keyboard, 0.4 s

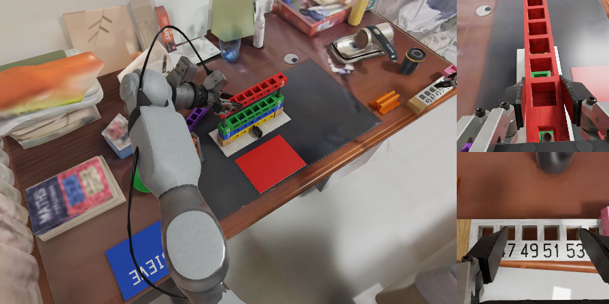R 732 747 733, -33 82 47, 81 0 58, 73. L 16 647 557, 64 64 43, 56 0 -83, 32. Camera 814, -1 86 52, 100 1 0

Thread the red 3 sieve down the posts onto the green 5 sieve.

L> d1 f3 x32
